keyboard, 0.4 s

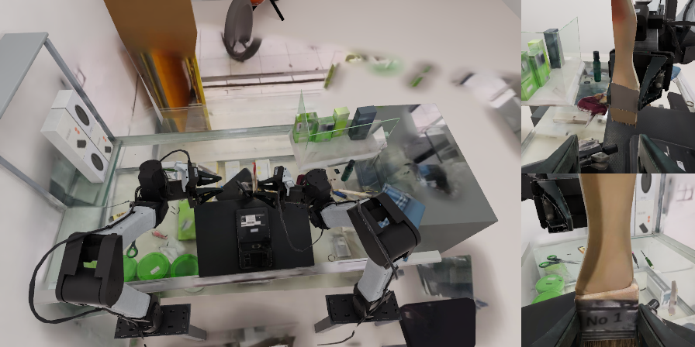R -12 771 429, -99 4 15, 15 4 99, 36. L -131 734 427, 97 9 22, 22 0 -98, 38. Camera 937, 0 85 53, 100 0 0

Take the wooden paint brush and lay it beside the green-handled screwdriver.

R> x36 L> d30 r5 s3 k1 e3 l2 z6
